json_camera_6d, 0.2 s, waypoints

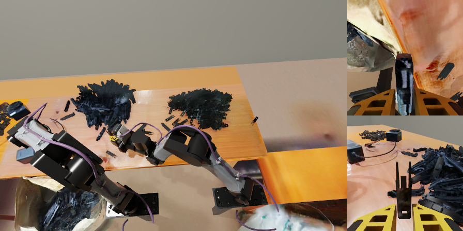R -276 93 848, -90 -28 32, 41 -77 48, 11. L -391 183 742, 22 57 79, 25 -82 52, 14. Camera 826, -2 -54 -84
{"right": {"position": [-0.276, 0.093, 0.848], "rotation": [-0.111, -0.571, -0.814, 0.411, -0.772, 0.485], "gripper": 0.011}, "left": {"position": [-0.391, 0.183, 0.742], "rotation": [-0.942, -0.083, 0.324, 0.251, -0.818, 0.518], "gripper": 0.014}}

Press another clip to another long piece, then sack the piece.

{"right": {"position": [-0.277, 0.090, 0.843], "rotation": [-0.090, -0.567, -0.819, 0.417, -0.768, 0.486], "gripper": 0.000}, "left": {"position": [-0.449, 0.242, 0.713], "rotation": [-0.966, -0.176, 0.190, 0.251, -0.815, 0.522], "gripper": 0.000}}
